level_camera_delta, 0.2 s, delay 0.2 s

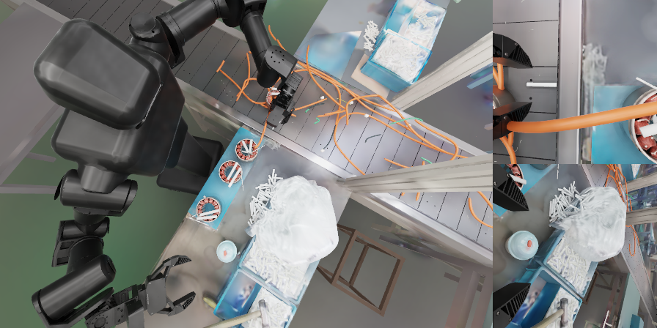R -160 594 -253, 82 56 15, 18 0 -98, 94. L 154 757 371, 0 100 0, -87 0 50, 50. Camera 825, 0 98 18, 100 0 0

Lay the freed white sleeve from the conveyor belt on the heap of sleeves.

L500505500500500500479
